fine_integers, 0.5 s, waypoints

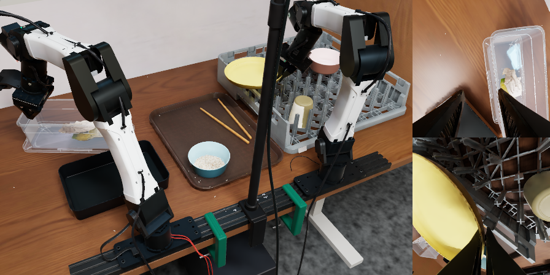R 301 -265 171, 30 23 -93, -78 -50 -37, 5. L 411 436 196, 31 22 -93, 83 -54 14, 41. Camera -550 377 811, 69 -32 -64, -42 -91 0
30097,-26497,17061,-24428,13311,-2205,500,41076,43619,19616,-26548,-14770,-5922,4137

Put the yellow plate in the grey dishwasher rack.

31872,-38460,17457,-23806,13298,-3271,0,32088,48484,21913,-26757,-10556,-7298,4136
